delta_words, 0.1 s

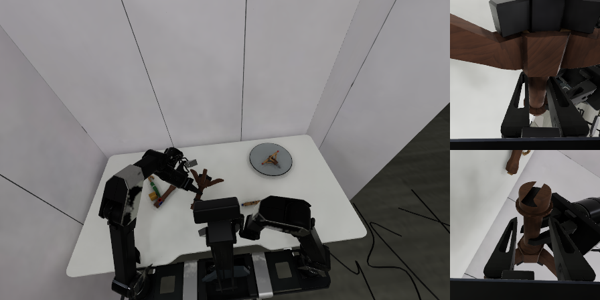R -130 705 349, -79 20 58, -40 -88 -24, 40. L -132 695 383, 72 67 -16, 53 -69 -50, 22. Camera 809, -3 75 66, 100 3 0

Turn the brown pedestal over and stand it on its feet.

R left 5 down 1 away 5 tipaway 0 open 1 L right 0 close 21
